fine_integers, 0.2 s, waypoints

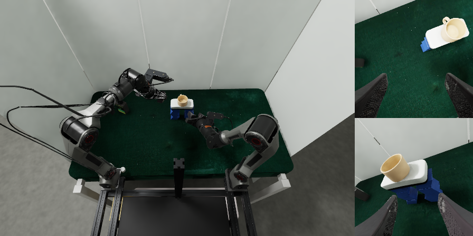R 300 -104 168, 88 33 -34, 16 -88 -45, 60. L 319 103 289, 40 -17 -90, -36 -93 1, 84. Camera -242 -12 941, 56 0 -83, 0 -100 0
29951,-10446,16795,-22344,1583,-14302,5975,31927,10254,28884,29223,-5401,6674,8441

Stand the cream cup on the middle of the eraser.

29959,-10451,16801,-22337,1589,-14319,6022,31568,11786,29063,29289,-5030,6842,8518
